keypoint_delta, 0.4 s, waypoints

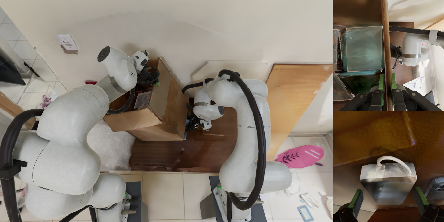R 115 1291 645, -54 82 18, -31 0 -95, 91. L -70 808 625, 50 83 23, 86 -48 -14, 15. Camera 1304, -2 87 50, 100 2 0

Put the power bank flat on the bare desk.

R502500501499499501499499501 L482500500489505508514491504
